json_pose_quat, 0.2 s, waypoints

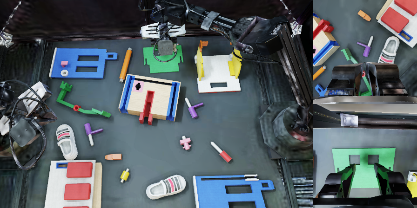R 342 -51 55, -1 -1 -100, 3 -100 1, 37. L 9 271 194, 0 -38 -93, -59 75 -31, 0. Camera -231 -17 837, 39 0 -92, -3 -100 -1
{"right": {"position": [0.342, -0.051, 0.055], "rotation": [0.006, 1.000, 0.017, -0.003], "gripper": 0.037}, "left": {"position": [0.009, 0.271, 0.194], "rotation": [0.059, 0.305, -0.933, 0.184], "gripper": 0.000}}

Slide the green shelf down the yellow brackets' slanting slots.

{"right": {"position": [0.346, -0.049, 0.037], "rotation": [0.001, 1.000, 0.020, 0.000], "gripper": 0.038}, "left": {"position": [0.009, 0.269, 0.186], "rotation": [0.052, 0.310, -0.935, 0.165]}}
